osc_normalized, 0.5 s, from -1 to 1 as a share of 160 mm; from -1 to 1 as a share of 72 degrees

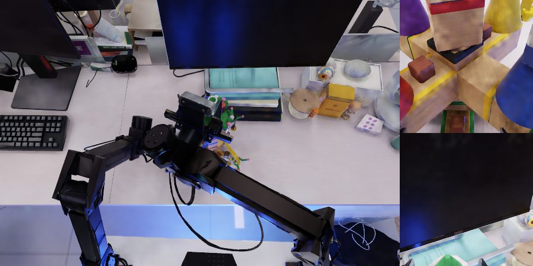R 364 2 375, 91 -42 -5, -42 -91 3, 39. L 361 70 64, 3 -94 -34, -100 -4 1, 58. Camera 13 3 945, 43 4 -90, 4 -100 -3

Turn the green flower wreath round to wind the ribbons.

[-0.002, -0.003, 0.003, 0.000, 0.000, 0.000, 0.09, 0.000, 0.000, 0.000, 0.000, 0.000, 0.000, -0.34]
